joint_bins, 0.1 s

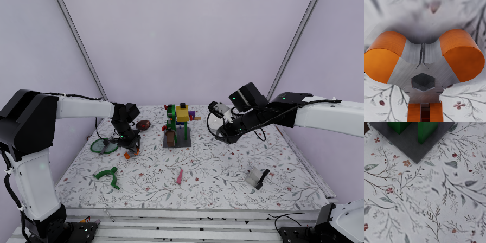R joints 42 86 71 -39 0 -4, 297 -137 197, 41 39 -83, 71 -70 2, 48. L joints -20 114 77 -52 10 -96, 332 249 48, -5 -16 -99, 97 -24 -1, 25. Camera -74 2 598, 74 3 -67, 2 -100 -2

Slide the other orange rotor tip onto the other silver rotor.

128 128 128 128 128 128 132 132 129 128 128 136 132 0
